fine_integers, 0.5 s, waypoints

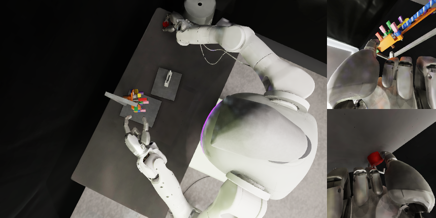R 613 -471 14, 53 6 -84, -10 99 1, 38, tips -55 -63 201, -53 -111 201, -29 -70 100, -9 -76 95, 8 -85 85. L 466 129 289, 32 -93 -20, 94 33 -3, 49, tips -51 68 197, -49 126 197, -23 78 97, -4 79 90, 17 85 83. Camera 347 107 1089, 4 -9 -100, -90 -44 0
61312,-47064,1376,-1244,25712,515,3816,-5517,-6272,20107,-5279,-11065,20090,-2919,-7031,10011,-911,-7560,9519,847,-8501,8482,46573,12938,28921,10553,15324,-9020,4909,-5113,6792,19682,-4874,12623,19670,-2344,7766,9717,-366,7865,9046,1653,8525,8317

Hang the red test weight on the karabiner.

59628,-45536,7056,-1356,25686,490,2225,-5517,-6272,20107,-5307,-11119,20103,-2919,-7031,10011,-911,-7560,9520,843,-8506,8478,46568,12940,28899,10477,15372,-8930,5118,-5113,6815,19679,-4853,12572,19662,-2348,7772,9709,-366,7865,9046,1652,8526,8316
